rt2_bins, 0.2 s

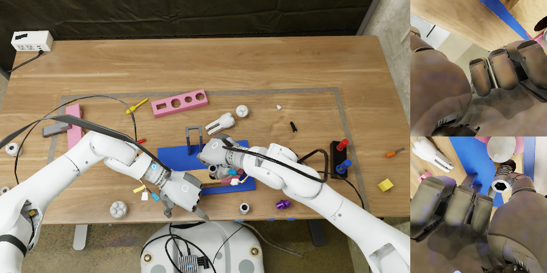R 427 -42 108, -1 -11 -99, -87 -49 6, 24, tips -61 -149 226, -60 -183 228, -31 -146 129, -10 -149 126, 9 -156 117. L 317 42 49, -6 -6 -100, -15 -99 7, 95, tips -64 112 217, -67 226 217, -20 149 122, 1 151 118, 20 157 110. Camera 107 0 1036, 42 -2 -91, -6 -100 0

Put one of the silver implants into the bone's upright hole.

0 127 127 127 128 128 128 255 128 128 128 128 128 128 128 128 128 128 128 128 128 128 128 128 128 128 128 128 128 0 128 128 128 128 128 128 128 128 128 128 128 128 128 128 128
